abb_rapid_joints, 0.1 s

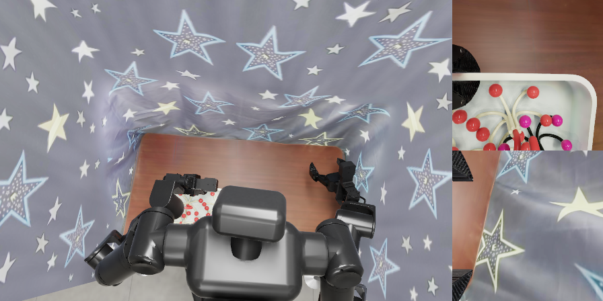R joints 32 -12 -23 -130 -7 40 29, 372 -345 200, 79 19 -58, 23 -97 0, 105. L joints 22 38 -23 -135 -50 35 -73, 236 149 139, 9 -33 -94, -99 4 -11, 6. Camera 3 49 1396, 31 1 -95, 6 -100 1
T_ROB_R: MoveAbsJ [31.8,-12.3,-23.0,-130.0,-7.3,39.5,29.3], vmax, fine, tool0;
T_ROB_R: g_MoveTo 105.2;
T_ROB_L: MoveAbsJ [21.5,37.9,-22.6,-134.9,-49.7,35.1,-73.4], vmax, fine, tool0;
T_ROB_L: g_MoveTo 6.4;

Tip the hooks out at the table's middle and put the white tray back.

T_ROB_L: MoveAbsJ [18.7,34.5,-28.6,-135.9,-55.7,37.1,-73.8], vmax, fine, tool0;
T_ROB_L: g_MoveTo 0.0;
